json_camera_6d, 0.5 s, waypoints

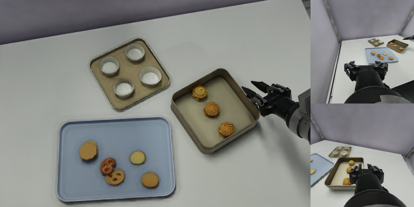R 247 -47 1017, -43 -42 80, 85 -48 21, 29. L -292 258 807, 5 -49 87, 100 4 -3, 102. Camera 1005, 0 -41 -91
{"right": {"position": [0.247, -0.047, 1.017], "rotation": [-0.293, -0.770, -0.566, 0.854, -0.477, 0.207], "gripper": 0.029}, "left": {"position": [-0.292, 0.258, 0.807], "rotation": [0.022, -0.873, -0.487, 0.999, 0.041, -0.029], "gripper": 0.102}}

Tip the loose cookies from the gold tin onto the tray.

{"right": {"position": [0.238, -0.042, 1.037], "rotation": [-0.289, -0.765, -0.575, 0.848, -0.484, 0.217], "gripper": 0.028}, "left": {"position": [-0.292, 0.258, 0.807], "rotation": [0.022, -0.873, -0.487, 0.999, 0.041, -0.029], "gripper": 0.102}}
